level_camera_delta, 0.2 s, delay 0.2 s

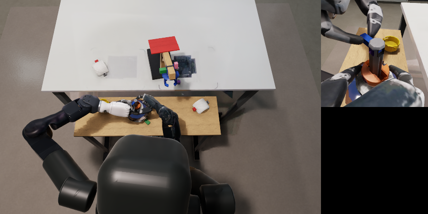R -126 1040 427, -87 49 -10, -12 -1 99, 45, tips -1 83 170, 6 146 175, -6 102 117, -26 105 118, -44 107 116. L -133 987 416, 60 50 63, 72 1 -69, 7, tips -6 89 179, -5 123 181, 9 98 122, 27 101 123, 45 104 119. Camera 1085, 0 93 37, 100 0 0

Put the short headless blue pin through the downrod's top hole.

R500500500500500500492t500500500i500500500r500500500l500500500 L501500501499500500509t500500500i500501501
